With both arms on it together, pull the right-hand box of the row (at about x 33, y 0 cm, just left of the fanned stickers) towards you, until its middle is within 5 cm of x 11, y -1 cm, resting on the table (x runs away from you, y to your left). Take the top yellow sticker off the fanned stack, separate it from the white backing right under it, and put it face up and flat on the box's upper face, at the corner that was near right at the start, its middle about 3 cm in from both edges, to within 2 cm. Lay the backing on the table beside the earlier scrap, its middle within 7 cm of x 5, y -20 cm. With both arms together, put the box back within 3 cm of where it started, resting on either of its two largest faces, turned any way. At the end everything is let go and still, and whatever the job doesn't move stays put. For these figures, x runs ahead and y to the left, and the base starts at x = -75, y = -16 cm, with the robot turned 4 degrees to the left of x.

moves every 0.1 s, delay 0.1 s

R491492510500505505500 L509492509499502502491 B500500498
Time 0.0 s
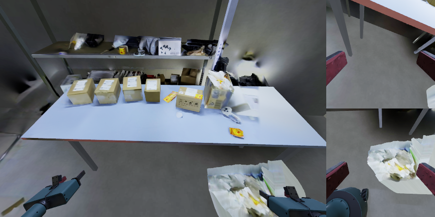C543 R607648291503578562600500494086e616621180 L398659312502554584595472516086e405623179 E500541

R482484518499510510500 L518483519499505504491
R479480523500511512500e492530558 L520478523499506504488
R479481523500511512500e490525559 L519479522498506504490
R480481522500511510494 L519479523499505504488
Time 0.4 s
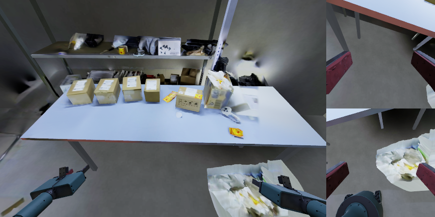C543 R599641299500579562596517478086e610631201 L406653320505558581597477510070e407630190 E500541

R479481522500511511494 L520479523499505505490
R479480523500511512495 L520478523499506505487
R479480523499511512500 L519479523499506504490
R479481522499511512500 L519479523499505504488
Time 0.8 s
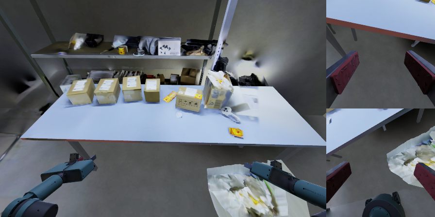C543 R589632310496579562586534462079e597636225 L415644329509560579598483502053e410636208 E500541

R479481522500511512500 L519478523499505504490
R479482522500511511495 L519478523500505504487
R479481522499511511500 L519478523500505505490
R479481522499511512500 L519479523499506505488
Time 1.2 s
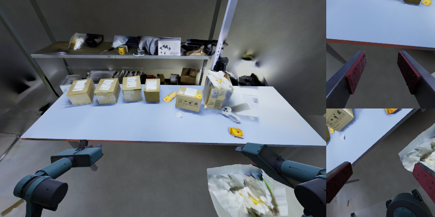C543 R580623320493578562570548448075e584634243 L424635338511562577599488495035e413638227 E500541

R479481523500511512500 L519478523499506504490
R479482522499511511495 L519478523499505504487
R480482521499511511495 L519478523499505504490
R480482521500511512500 L519479522499505504489
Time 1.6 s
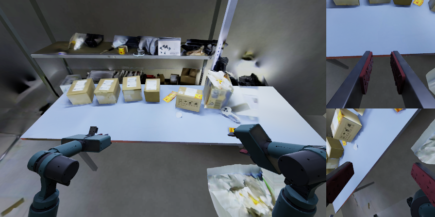C543 R572616329490577563553558438072e573628255 L432628346514565575599493488019e416636244 E500541

R479482522499511512500 L519478523499505504491
R479482522499511511495 L519478523499505504487
R479482521500511511495 L519479522499505504490
R488491511499506506500 L509487513500503503500
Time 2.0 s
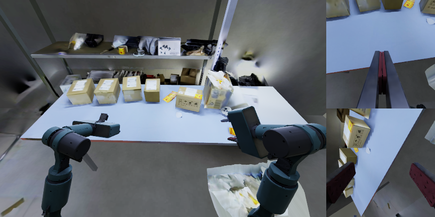C543 R563607339488575565529566430068e564621262 L441619356517568572598497480000e420630260 E500541

R497499502 L501496504
R501502499
R501502499
R500502499 L498500500
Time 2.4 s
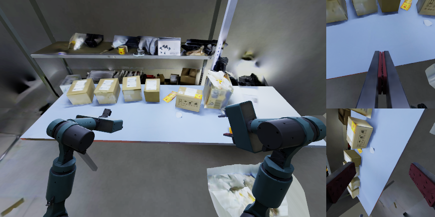C543 R561605341487574566524566429067e561618265 L443617358517568572598499478000e422628265 E500541

R500503499 L498500500
R500502499
hold
B505502500
B509503500
B514505500
B517506499
B518507499
B518507499
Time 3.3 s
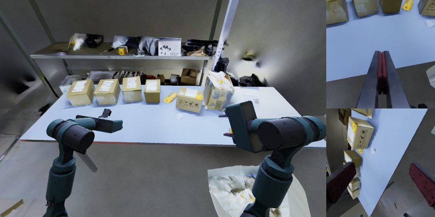C543 R565605345487574565525566430067e565619269 L447617362516568572598499479000e426628269 E500541

B518506499
B517506499
B517506499
B517507499
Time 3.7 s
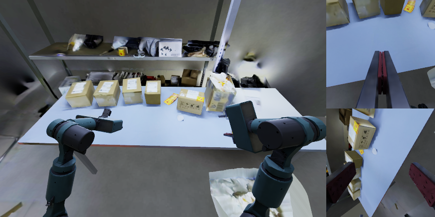C543 R562607340487574566525566429067e562620264 L444619357516568572598499478000e423630264 E500541

B518507499
B518507499
B518506499
B518506499
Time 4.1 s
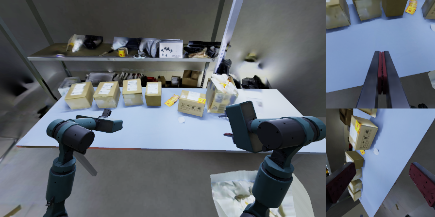C543 R563607340487574565525566429067e563620264 L444619356516568572598499479000e423630263 E500541

B518506499
B517507499
B517507499
B517507499
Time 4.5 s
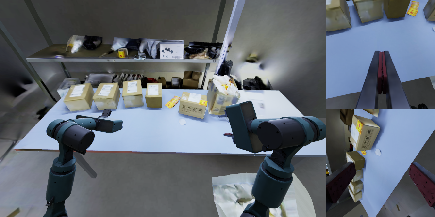C543 R561606341487574566524566429067e561620265 L443619358517568572598499478000e422630265 E500541

B518506499
B518506499
B518506499
B518507499
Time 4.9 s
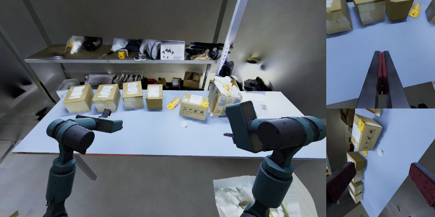C542 R564608339486574565525566430067e565621263 L446620355516568572598499480000e426631261 E500541

B517507499
B517507499
B518506499
B518506499
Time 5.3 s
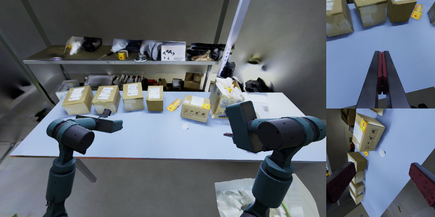C543 R563605340487574565525566430067e564618264 L445617356516568572598499479000e424628263 E500541

B518506499
B518507499
B517507499
B517507499
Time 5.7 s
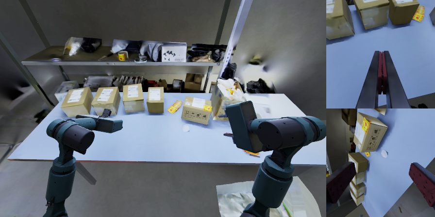C542 R563607342487574565525566430067e563620266 L445619358516568572598499479000e424630265 E500541

B517506499
B518506499
B518506499
B518507499
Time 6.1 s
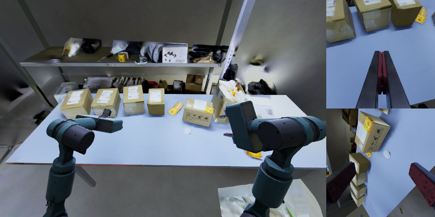C542 R561604347487574566524566429067e561617271 L443616364517568572598499478000e422627271 E500541

B518507499
B518507499
B518506499
B517506499
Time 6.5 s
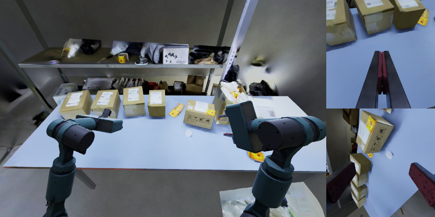C543 R562606341487574566524566429067e562619265 L444618359517568572598499478000e423629266 E500541

B517506499
B517507499
B518507498
B518507499
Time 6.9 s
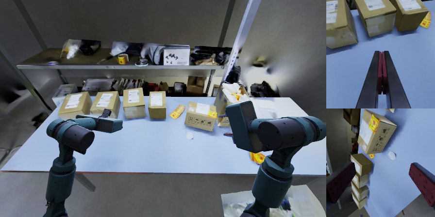C543 R563602342487574566525566429067e563616266 L445615359516568572598499478000e424625266 E500541

B518507499
B518506499
B517506499
B517506499
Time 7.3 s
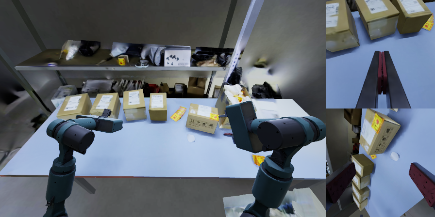C542 R563605343487574566524566429067e563618266 L445617360517568572598499478000e423628267 E500541

B517506499
B518507499
B518507499
B518507498
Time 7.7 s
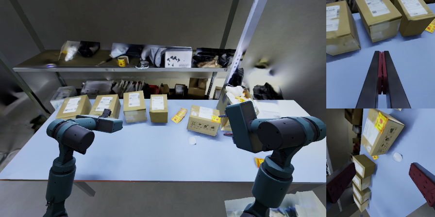C543 R560606341487574565525566429067e560619264 L442618357516568572598499479000e421629264 E500541

B518507499
B517506499
B517506499
B517506499
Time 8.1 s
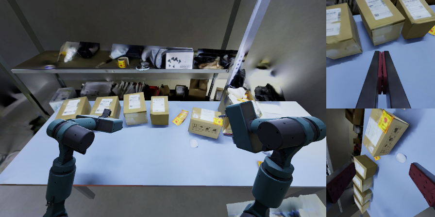C543 R566607342488574566524566429067e565620266 L448619360517568571597499477000e426630268 E500541

B518507499
B518507499
B518507499
B518507499
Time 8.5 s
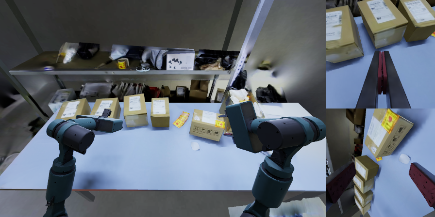C543 R559609339488574566524566429067e558622263 L441621357517568571597499478000e419632264 E500541

B518506499
B518506499
B517506499
B517506499
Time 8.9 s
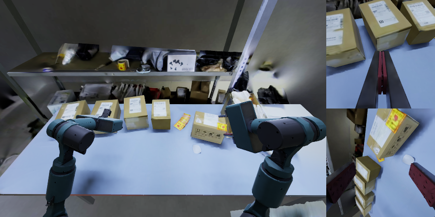C543 R563608340487574565525566429067e563622264 L445621357516568572598499479000e424632264 E500541

B517507499
B517507499
B518507499
B518507499
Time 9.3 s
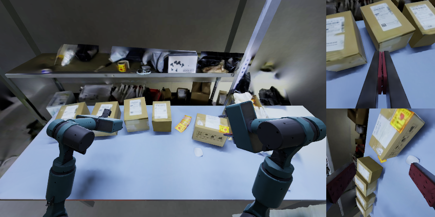C543 R562612341487574565525566429067e562625265 L444624358516568572598499479000e423635265 E500541

B518506499
B518506498
B518506499
B517507499
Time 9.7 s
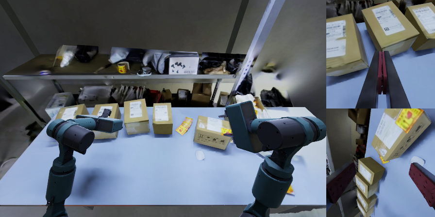C543 R561607340487574565525566429067e562620264 L443619357516568572598499479000e422630263 E500541

B517507499
B517507499
B518506499
B518506499
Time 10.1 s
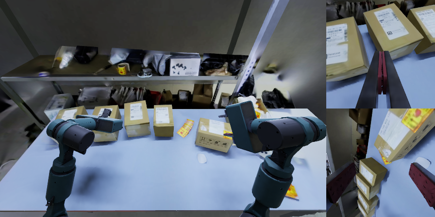C542 R561608343487574565525566430067e562621267 L443620359516568572598499479000e422631266 E500541

B518506499
B518507498
B517507499
B517507499
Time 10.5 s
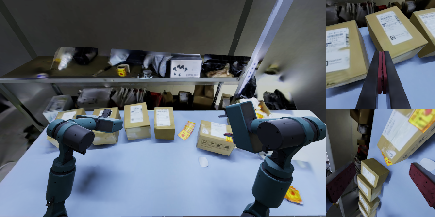C543 R560606341487574566525566429067e560620265 L442619358516568572598499479000e421629265 E500541

B517507499
B518506499
B518506499
B518506499
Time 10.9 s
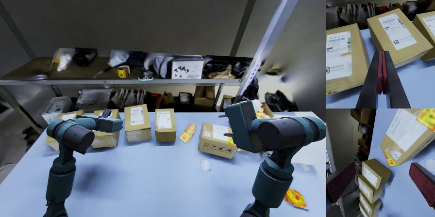C543 R560606341487574566524566429067e560620265 L442619359517568571597499478000e420630266 E500541

B518506499
B518507499
B517507499
B517507499
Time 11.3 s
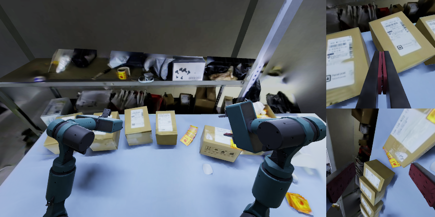C543 R564609339487574565525566429067e565622263 L446621355516568572598499479000e425632262 E500541

B517507499
B518506499
B518506499
B518506499
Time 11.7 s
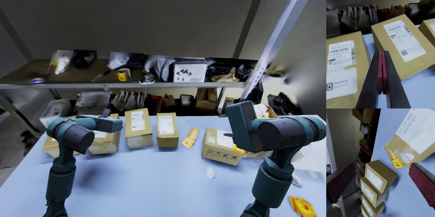C543 R560608337487574566524566429067e560621260 L442620354517568572598499478000e420631261 E500541

B518507499
B513505499
B508504499
hold
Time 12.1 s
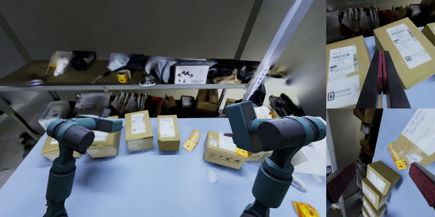C543 R562608338488574566523566429067e561621261 L444620356518568571597499477000e422631263 E500541

hold
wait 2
L502502502e503499500
L509507507499497499500e511498499
L519514513497494499500e521495498
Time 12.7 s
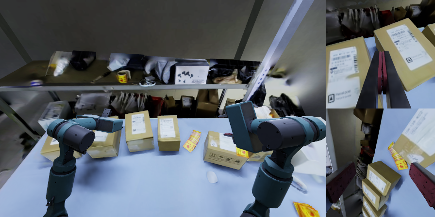C542 R565606338487574566524566429067e565619262 L448619356516568572598499479000e427628262 E500541

L529519517497493499500e529492497
L538520518498493499500e535489495
L545521516498494500500e538486495
L551519514498496501500e539483495
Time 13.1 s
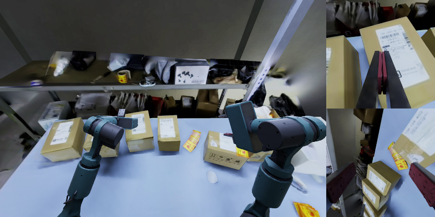C542 R565606338487574566524566429067e565619262 L462627363509571570599498489000e440625260 E500541

L554515511e537481495
L555510507500500501500e533481494
L550506503501501501500e528483494
L540503501502502501500e520487495
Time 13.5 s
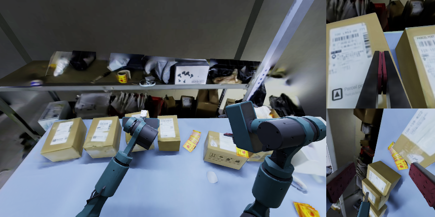C542 R565606338487574566524566429067e565619262 L485633367506571570600499492000e454617258 E500541

L524501500e511492497
L509501499e504497499
hold
hold
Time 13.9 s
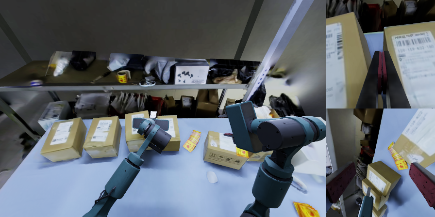C542 R565606338487574566524566429067e565619262 L493634367506571570600500491000e459614257 E500541

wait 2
R498502504e501500501
R491506513499498501500e504500504
R482511524497496502500e506498509
R475518532495495504500e508497512
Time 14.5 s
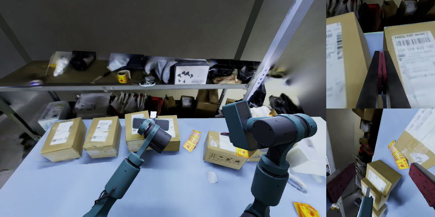C542 R561609343484576563526565428067e567619264 L493634367506571570600500491000e459614257 E500541

R469526537493494507500e510497514
R466532537491495510500e512496516
R465536534489497513500e513495517
R466538529487498515500e513494517
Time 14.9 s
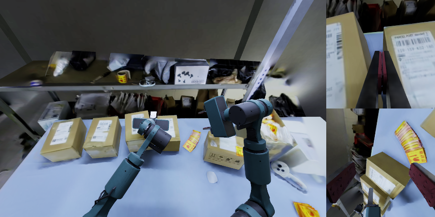C542 R546622359468580551522558422067e571617270 L493634367506571570600500491000e459614257 E500541

R470536524487500516500e512494516
R474531519487502516500e511494514
R479525514488503514500e510494512
R485518510491503511500e508495509
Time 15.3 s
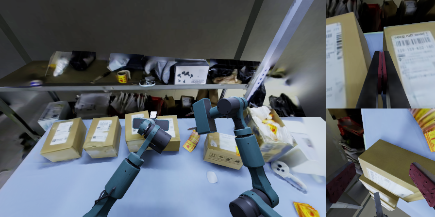C542 R534636368450579536507546411067e576615276 L493634367506571570600500491000e459614257 E500541

R492510505495502507500e504498505
R498503502498501502500e501499502
hold
hold
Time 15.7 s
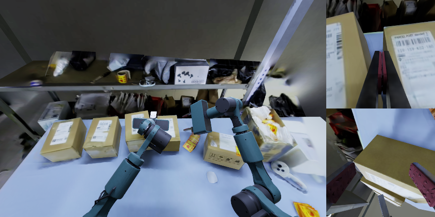C542 R532639369446577534503542409067e577614277 L493634367506571570600500491000e459614257 E500541

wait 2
R497506500 L499505503
R495511499 L498509505
R495512499 L498511506
R495512499 L498512506
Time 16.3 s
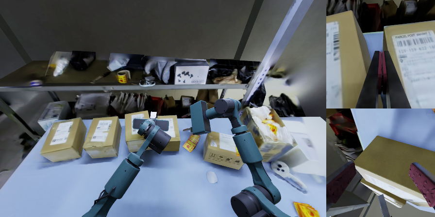C542 R531642370446577534502542409067e577614277 L493637369507570571600500491000e458615258 E500541

R494511500 L499512506e490504507
R494511501 L499512507e490504508
R494510501 L499510507
R493510502e504501501 L501509506
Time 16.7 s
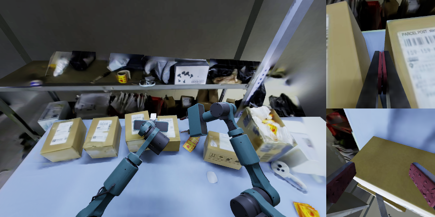C542 R529646370446577534502542409067e576615276 L493641371507570571600500491000e455615260 E500541

R490507501e503500501 L506507503
R489504500 L511504501
R494502494 L507502495
R499501488 L502500489
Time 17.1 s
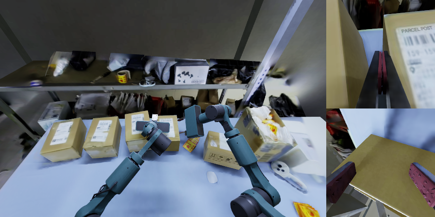C542 R526648370447577535502542409067e577616275 L494644372506570571600500492000e455615260 E500541

R500501486 L502501487
R500501486 L502501487
R500500486 L502501486
R500500486 L502501486
